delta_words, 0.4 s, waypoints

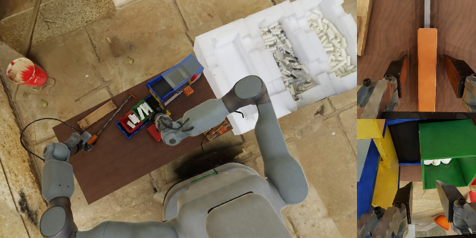R -133 1204 164, -39 80 46, -77 0 -64, 31. L -476 1307 0, 16 97 19, 76 0 -65, 43. Camera 1493, 0 100 9, 100 0 0

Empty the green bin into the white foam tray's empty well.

R left 4 down 7 away 5 tipaway 0 close 1 L right 0 open 1
